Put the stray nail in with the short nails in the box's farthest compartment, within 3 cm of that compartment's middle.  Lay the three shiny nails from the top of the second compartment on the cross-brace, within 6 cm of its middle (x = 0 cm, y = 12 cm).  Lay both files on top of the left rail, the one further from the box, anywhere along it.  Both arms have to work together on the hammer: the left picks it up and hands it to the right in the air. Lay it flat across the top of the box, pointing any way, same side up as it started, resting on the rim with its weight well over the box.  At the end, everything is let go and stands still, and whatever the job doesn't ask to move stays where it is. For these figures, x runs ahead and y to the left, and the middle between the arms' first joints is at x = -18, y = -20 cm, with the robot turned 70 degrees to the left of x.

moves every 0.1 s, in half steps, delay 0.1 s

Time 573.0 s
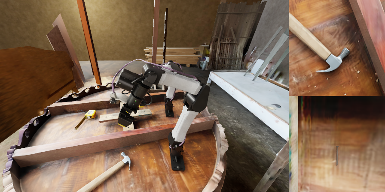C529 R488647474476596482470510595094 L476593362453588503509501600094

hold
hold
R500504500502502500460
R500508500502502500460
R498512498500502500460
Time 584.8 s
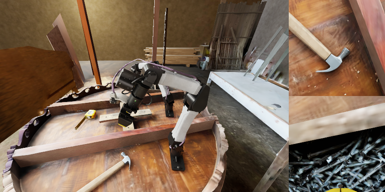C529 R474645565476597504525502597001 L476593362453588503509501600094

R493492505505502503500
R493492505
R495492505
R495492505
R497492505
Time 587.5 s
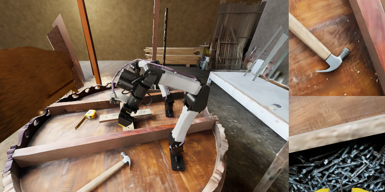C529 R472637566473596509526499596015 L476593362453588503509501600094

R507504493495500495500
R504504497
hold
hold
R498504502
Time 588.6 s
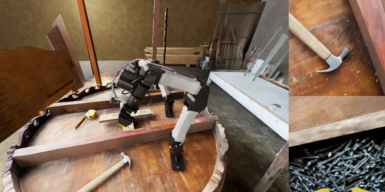C529 R472637566475596507526500597015 L476593362453588503509501600094

R500508500
hold
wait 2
R513500504500498500500
R546498511501494496500
R594494520501488492500
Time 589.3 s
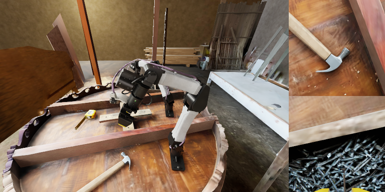C529 R473638565476597506525500597015 L476593362453588503509501600094

R641486522500480488500
R675464519502474490500
R680448502505468491500
R663450483505464491500
R633460471501464494500
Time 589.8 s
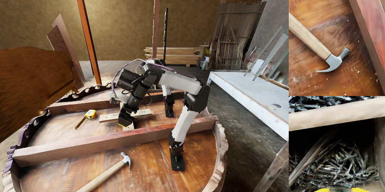C529 R505638571484599502519501598015 L476593362453588503509501600094

R588474468499470494500
R546482473500476498500
R519484477500484500500
R509480480502488500500
R507478483502492502500
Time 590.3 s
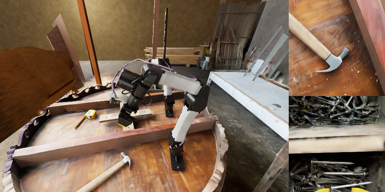C529 R516637569486599499508502600015 L476593362453588503509501600094

R508478485
R507478483
R506480487
R504488489
R501498494
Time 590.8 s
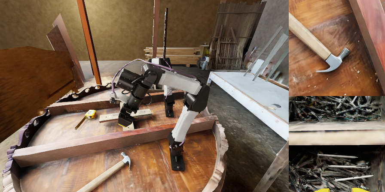C529 R516634567485599501505500600015 L476593362453588503509501600094

R499504496
R500504498
hold
hold
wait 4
R494526503500502500535
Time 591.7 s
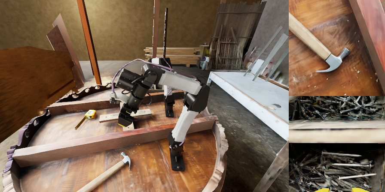C529 R516634567485599500505501600015 L476593362453588503509501600094

R492544503500502500535
R491554507500504500518
R490536516
R487530520506504501500
R487532518
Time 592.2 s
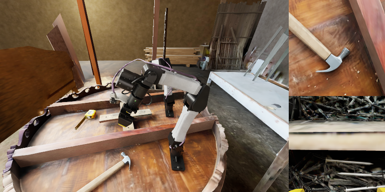C529 R517641566486599499505502600049 L476593362453588503509501600094

R488538514
R488536512
R488536512
R488536512
R489536510
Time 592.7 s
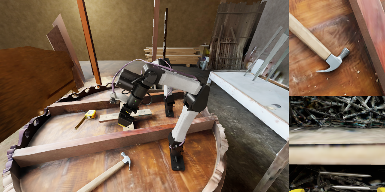C529 R516645566485599500505501600049 L476593362453588503509501600094

R489536510
R491530509
R491524509
R493520509
R493518507
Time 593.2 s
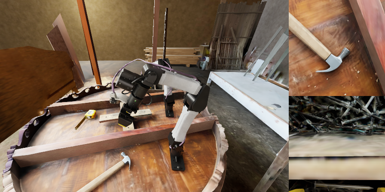C529 R515647567485599500505501600049 L476593362453588503509501600094

R493518505
R495518505
R497516505
R499510506
R501506506
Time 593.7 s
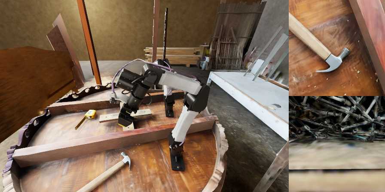C529 R514648567485599499506502600049 L476593362453588503509501600094

R501506506
R501506506
R501506506
R501506506
R501506506
R501506506
R501506506
R501506506
R501506504
R501506504502500500487
R501506504502500500487
R500506500500500500493
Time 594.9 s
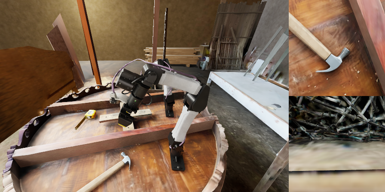C529 R514648568485599501506500600041 L476593362453588503509501600094

R501504496
R501504496
R501504496
R505484495498500500506
R508464497
R512444496
R513424494
R513408494
R517404491
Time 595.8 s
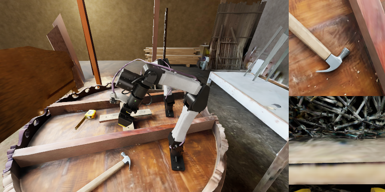C529 R514644568486599500507501600041 L476593362453588503509501600094

R517422489
R514442486
R510458484
R508460487
R507460491
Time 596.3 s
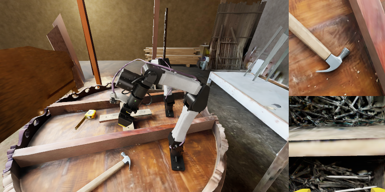C529 R515639568486599499507502600041 L476593362453588503509501600094

R505460493
R503462495
R504468497
R502476498
R500484498
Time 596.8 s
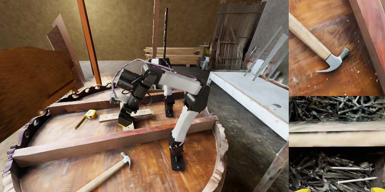C529 R516635567486599499506502600041 L476593362453588503509501600094

R498492500
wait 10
R492502499500498500500
R474504492500492500500
R450504479500484500500
R421508462500474498500
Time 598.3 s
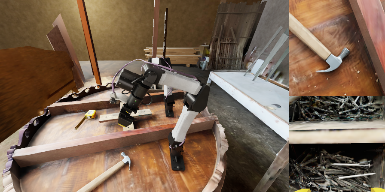C529 R515634566485599500504501600041 L476593362453588503509501600094

R392510442500466498500
R374514422500458498500
R368518405500454498500
R365520386500452498500
R366524365498448498500
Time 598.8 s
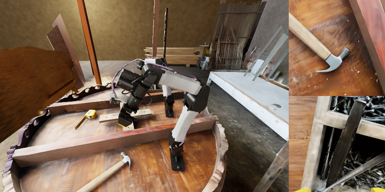C529 R489633549485599496472500596041 L476593362453588503509501600094

R372528344497446496500
R383534324497444494500
R399536309497444494500
R418542300497444492500
R440544299497446492500
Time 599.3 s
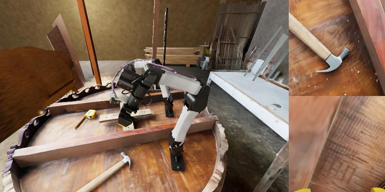C529 R463634512486599491433498574041 L476593362453588503509501600094

R461546302498450490500
R480546309498452490500
R496546322500456490500
R509548341500460490500
R519548361502466490500
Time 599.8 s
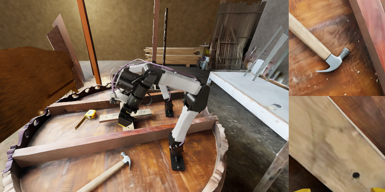C529 R457635471490598486410497543041 L476593362453588503509501600094

R521546387502474490500
R522544418502480490500
R517542451502490490500
R511542480504498489500
R507540495504502489500
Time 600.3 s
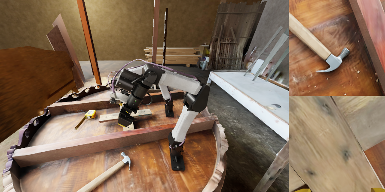C529 R460636454492598484404497528041 L476593362453588503509501600094

R508540499504502489500
R508540499504502489500
R508538499504502489500
R508538499504502489500
R508534499503502491500
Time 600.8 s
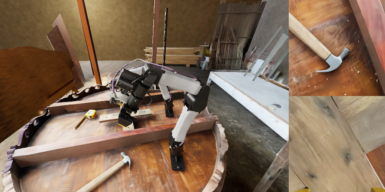C529 R460639454494599485404499529041 L476593362453588503509501600094

R504520501503500493500
R500506502
hold
R498494502
R498494500
